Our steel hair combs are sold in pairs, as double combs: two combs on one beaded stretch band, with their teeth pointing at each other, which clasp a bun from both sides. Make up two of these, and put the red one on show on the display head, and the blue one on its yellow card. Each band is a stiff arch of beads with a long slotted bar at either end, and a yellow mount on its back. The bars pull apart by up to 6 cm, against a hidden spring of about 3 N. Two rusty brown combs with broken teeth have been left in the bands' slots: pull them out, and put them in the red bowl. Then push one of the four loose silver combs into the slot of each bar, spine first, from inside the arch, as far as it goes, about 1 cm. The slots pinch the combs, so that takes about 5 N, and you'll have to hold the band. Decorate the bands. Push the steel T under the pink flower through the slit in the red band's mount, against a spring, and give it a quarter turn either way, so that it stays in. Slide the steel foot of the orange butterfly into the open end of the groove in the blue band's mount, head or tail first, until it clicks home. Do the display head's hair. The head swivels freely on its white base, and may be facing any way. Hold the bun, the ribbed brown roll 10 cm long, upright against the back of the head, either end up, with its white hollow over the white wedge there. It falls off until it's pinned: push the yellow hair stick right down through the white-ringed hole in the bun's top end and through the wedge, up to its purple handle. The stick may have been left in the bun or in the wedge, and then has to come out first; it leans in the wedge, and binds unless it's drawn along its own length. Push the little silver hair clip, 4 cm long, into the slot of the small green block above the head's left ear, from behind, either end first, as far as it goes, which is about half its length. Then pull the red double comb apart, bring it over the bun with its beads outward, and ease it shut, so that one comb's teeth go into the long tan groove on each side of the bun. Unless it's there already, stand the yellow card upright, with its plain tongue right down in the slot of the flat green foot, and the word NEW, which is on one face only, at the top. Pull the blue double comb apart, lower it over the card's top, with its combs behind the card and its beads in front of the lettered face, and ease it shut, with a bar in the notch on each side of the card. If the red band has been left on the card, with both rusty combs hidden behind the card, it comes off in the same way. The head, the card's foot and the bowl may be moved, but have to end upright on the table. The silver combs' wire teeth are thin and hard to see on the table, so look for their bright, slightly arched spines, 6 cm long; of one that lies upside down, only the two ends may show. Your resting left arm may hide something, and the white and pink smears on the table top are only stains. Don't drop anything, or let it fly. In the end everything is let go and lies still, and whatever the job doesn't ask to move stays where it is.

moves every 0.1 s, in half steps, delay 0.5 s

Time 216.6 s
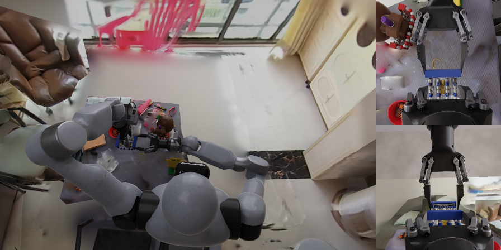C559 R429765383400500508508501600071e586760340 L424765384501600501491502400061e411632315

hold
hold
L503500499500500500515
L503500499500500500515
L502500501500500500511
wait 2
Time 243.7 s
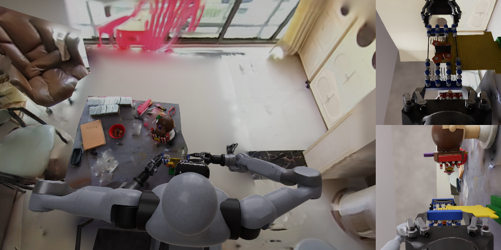C559 R502788368400500508500600499071e629731315 L468788372562498578502600502071e364719301

R499532496e486508518 L501532496
R499520497 L501518498
R492508498 L506508496
R487504494 L513504492
R489502494 L511502493
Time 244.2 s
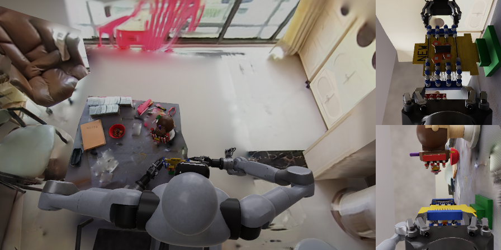C559 R502799368400500508500600499071e625737318 L468799371563498578501600502071e366728303

R489502496 L513502494
R484502497e491498516 L516502495
R486502498e490496518 L514502496e501506490
R489500496 L514500496e499506489
R486500498 L516500497
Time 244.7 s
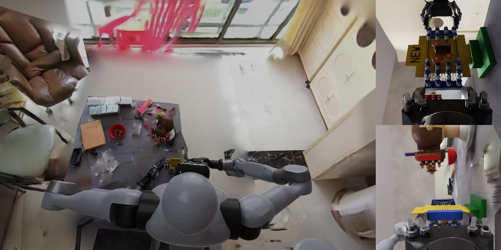C559 R501801367400500508500600499071e624737321 L469801371562498578501600502071e367731304

R488500498 L514500496
R492500498 L508500496
R495500496 L505500497
R495500496 L505500497
R497500497 L505500497
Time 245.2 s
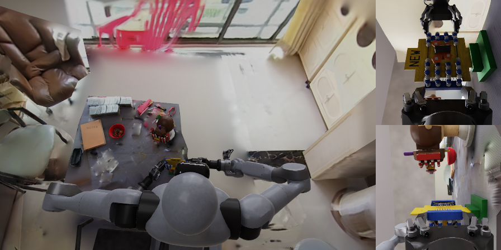C559 R499801367400500509500600499071e623737322 L471801371562498578501600502071e368732303

R497500497 L505500497
R497500497 L505500497
L503500497
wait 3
R500502500500500500514 L500502500498500499514
R500502500500500500514 L500502500498500499514
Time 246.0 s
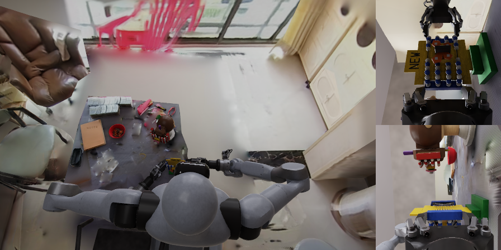C559 R498801367400500508500600499071e622737323 L472801370563498578501600502071e368733303

R500500500500500500511 L501500498500500500511
R501500503 L503500499
hold
hold
hold
R518500502 L490500484
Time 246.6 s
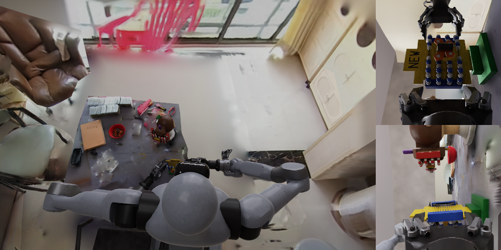C559 R497801367400500508500600499083e622737323 L472801370562498578501600502083e368733303

R534500500 L482500473
R539504502 L478504470
R525504502 L489504482
R518502502 L490502486
R521500501 L489500484
R522502503 L489504484
R518502502 L490504486
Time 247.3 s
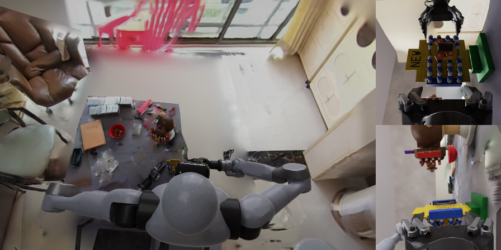C559 R502801366400500507500600499083e624736322 L469801367562498578501600502083e367732302

R516502501 L489502488
R518502502e502486507 L490502486
R518502502e501486509 L492502487
R511502504 L495502490
R506500502 L497502495
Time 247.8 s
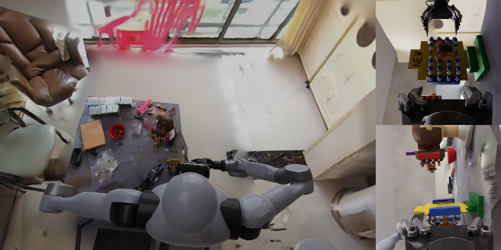C559 R505801366400500507500600499083e625735320 L467801364562498578501600502083e367730301

R505500504 L499502497
R503500503
R503500503
R503500503
R503500503
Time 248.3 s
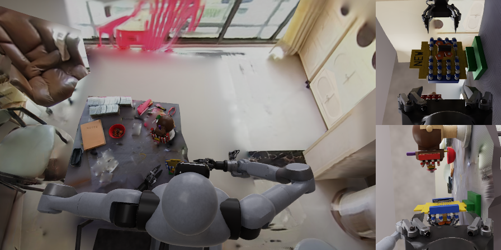C559 R508801366400500507500600498083e625733321 L465801362562498578501600502083e366729300

R503500503
R504500501
hold
hold
hold
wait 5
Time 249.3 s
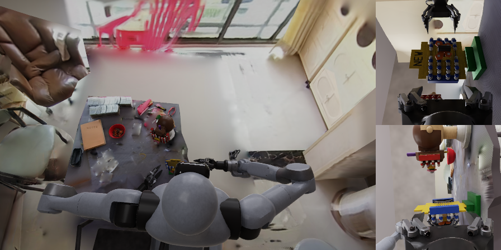C559 R509801366400500508500600499083e626733321 L465801362562498578501600502083e366729300

hold
hold
hold
hold
hold
